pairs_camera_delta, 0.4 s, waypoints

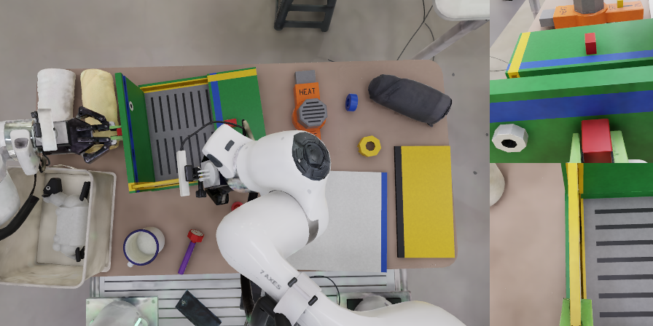R -98 33 678, -56 12 82, -14 -99 6, 7. L -296 -73 707, 93 -12 34, 15 99 -6, 20. Camera 845, -1 -6 -100

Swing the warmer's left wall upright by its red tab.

R: position x=+0 y=+1 z=+8 rotation rx=+0.0 ry=+0.1 rz=+0.0 grip=-7 | L: position x=-2 y=+0 z=+2 rotation rx=-0.1 ry=-0.3 rz=-0.1 grip=-20
